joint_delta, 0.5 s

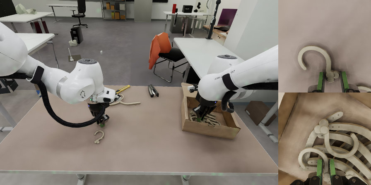R joints 4 -9 6 -150 1 142 -10, 422 -337 36, 0 0 -100, 36 -93 0, 9. L joints -51 -2 21 -145 3 143 13, 398 184 15, 0 0 -100, -67 -74 0, 29. Camera -75 4 577, 80 -2 -60, 0 -100 3

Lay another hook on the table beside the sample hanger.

R504412516564512352572491 L544351520481573379499499
